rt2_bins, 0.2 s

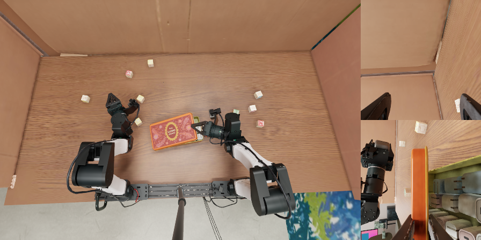R 280 -73 116, 33 89 -32, 4 -35 -94, 13. L 423 304 139, 90 41 -12, -12 -4 -99, 59. Camera 65 1 932, 29 -1 -96, -4 -100 0

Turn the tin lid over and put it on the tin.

0 129 120 126 128 128 128 255 128 128 128 128 128 128 98
